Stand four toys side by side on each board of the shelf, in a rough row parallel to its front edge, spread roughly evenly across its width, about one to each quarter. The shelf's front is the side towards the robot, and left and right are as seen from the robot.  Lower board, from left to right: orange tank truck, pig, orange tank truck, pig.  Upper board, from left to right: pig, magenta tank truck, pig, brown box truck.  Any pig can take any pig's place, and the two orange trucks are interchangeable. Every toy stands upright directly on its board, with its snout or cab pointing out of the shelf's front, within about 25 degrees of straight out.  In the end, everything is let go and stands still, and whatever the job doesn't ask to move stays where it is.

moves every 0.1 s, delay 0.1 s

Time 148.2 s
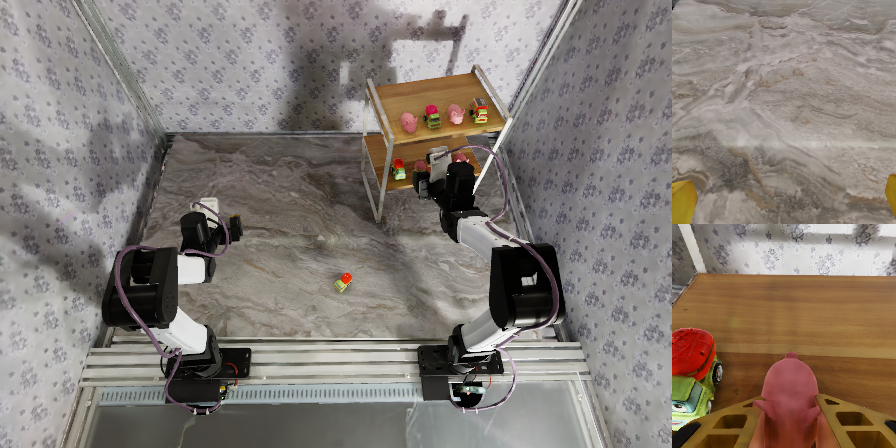C559 R557696408474537589596501527021 L416725388494548587600502506093

R500503500
R500503500
R500503500
R500504500
R500504500
R500504500
R500504500
R500504500
R500504500
R500504500
R501504500
R500504500
R500503499
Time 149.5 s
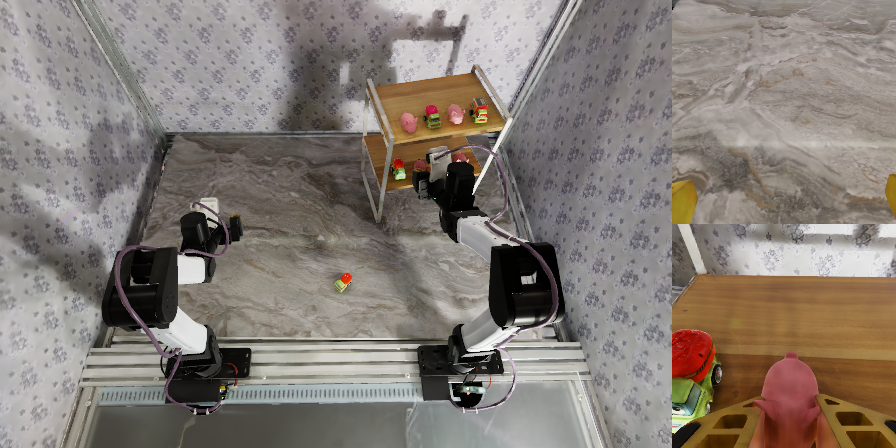C559 R557697408474536589596501527021 L416725388494548587600502506093

R501502499
R500502499
R500502499500500500518 L508500496500502500471
R501502499500500500518 L517501491500503500471
R502496492500500500512 L531501482499507500483
R504490486 L543500475499510500500
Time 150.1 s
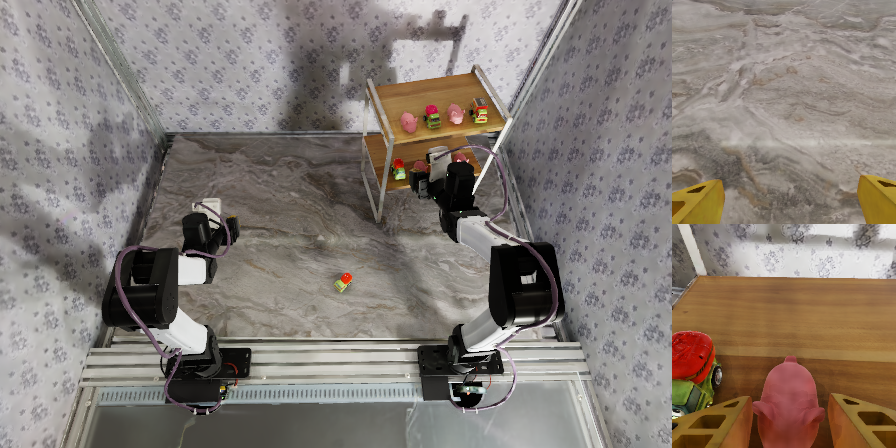C559 R557696409474536590596501528038 L419725387496549587600502503065

R508483470 L551499469499513500500
R512477455 L555502463498515500500
R516482437495503499500 L557506458496517500500
R519492428491506498500 L556507456495518500500
R521506422486509498500 L554507456496519500500
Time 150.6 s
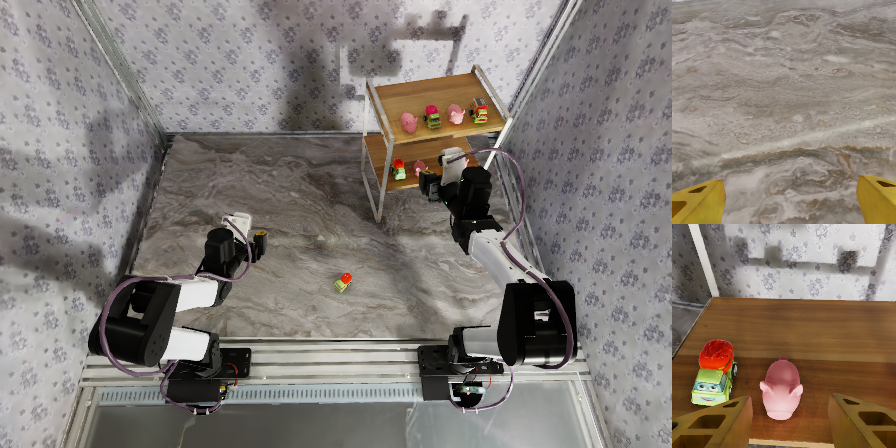C559 R561684397475530592597499526038 L444723374519547586597502478064

R525516421483512498500 L552509455496519501500
R529523422480515498500 L551511454496520501500
R530528423478517499500 L551510454497520501500
R529531431478515499500 L551508455498519501500
R526532438479514500500 L552507456500518500500
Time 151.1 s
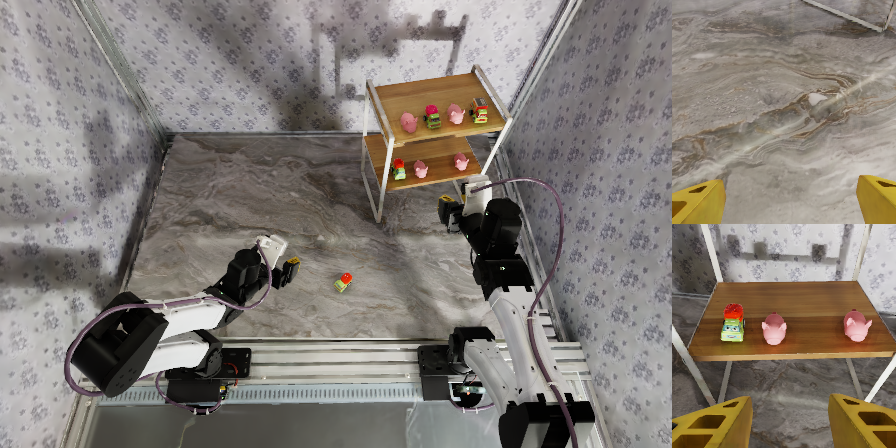C559 R568676370485535593599498516038 L469723357547548574584501446064

R521529452482511501500 L550506459501516500500
R515522462486508501500 L549505463501513499500
R510516475490506501500 L543500472502509497500
R505509483493504501500 L540493480503506495500
R501505489496502500500 L533486492504502493500
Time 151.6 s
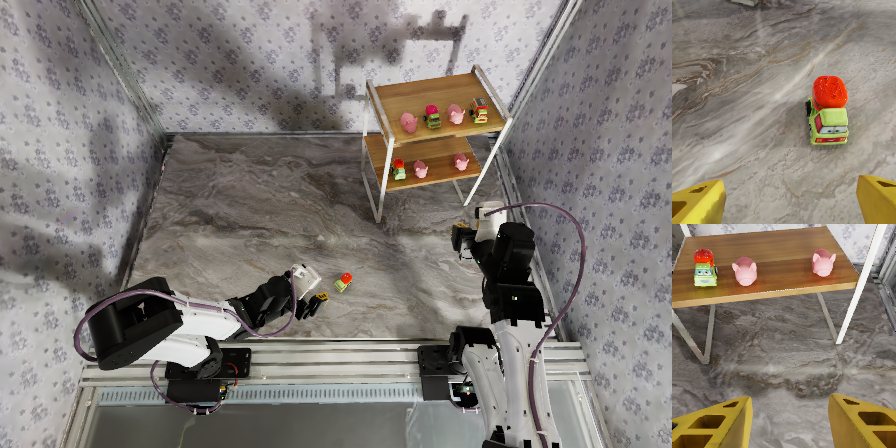C559 R575682356495547588600500506038 L489729338564552557566502425064

R501502491497502500500 L527484497504500493500
R502500492498502500500 L516486502503498494500
R503500493498503500500 L510489504503497495500
R503499493499503500500 L506491505502497496500
R502499493 L505492504502497497500
